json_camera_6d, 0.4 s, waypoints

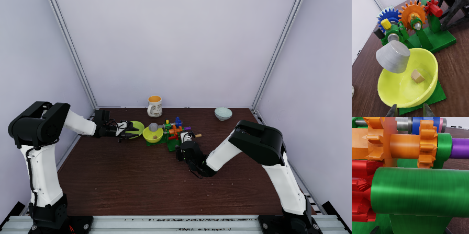R 32 152 816, -29 -27 92, 95 -19 24, 58. L -206 82 811, 91 10 41, 9 91 -41, 26. Camera 665, 1 -77 -63
{"right": {"position": [0.032, 0.152, 0.816], "rotation": [-0.114, -0.943, -0.311, 0.951, -0.194, 0.240], "gripper": 0.058}, "left": {"position": [-0.206, 0.082, 0.811], "rotation": [0.409, -0.412, -0.814, 0.090, 0.906, -0.413], "gripper": 0.026}}

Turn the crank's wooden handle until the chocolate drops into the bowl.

{"right": {"position": [0.035, 0.142, 0.815], "rotation": [-0.082, -0.937, -0.340, 0.961, -0.165, 0.222], "gripper": 0.058}, "left": {"position": [-0.206, 0.082, 0.810], "rotation": [0.411, -0.406, -0.816, 0.081, 0.908, -0.410], "gripper": 0.025}}
